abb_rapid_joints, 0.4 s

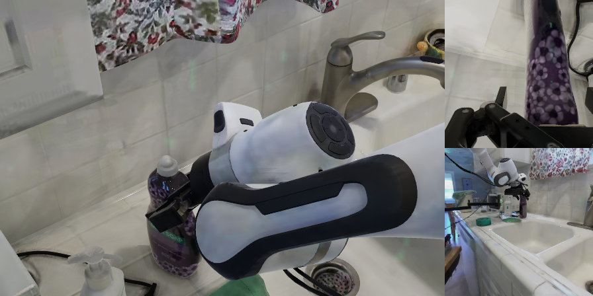R joints 37 23 8 -113 32 179 -37, 579 507 155, 46 51 -72, -75 66 -1, 87. Camera -41 519 820, 73 -11 -67, -15 -99 0
MoveAbsJ [36.5,22.7,8.1,-112.5,31.5,179.1,-37.4], vmax, fine, tool0;
g_MoveTo 87.3;

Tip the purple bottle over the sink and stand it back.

MoveAbsJ [36.6,22.7,8.0,-112.5,31.2,179.1,-36.8], vmax, fine, tool0;
g_MoveTo 47.9;
